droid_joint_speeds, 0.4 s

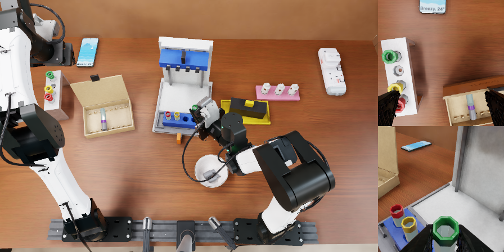R joints 27 101 26 60 -14 -5, 360 -33 120, 74 62 -25, 65 -76 2, 17. L joints 17 124 129 -77 6 15, 463 382 228, 34 1 -94, 4 -100 0, 75. Camera -44 -21 886, 41 1 -91, 1 -100 0

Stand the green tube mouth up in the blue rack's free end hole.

[0.00, 0.00, -0.01, 0.00, 0.00, 0.00, 1.00, 0.33, -0.14, -0.68, 0.63, 0.02, 0.06, 0.15]
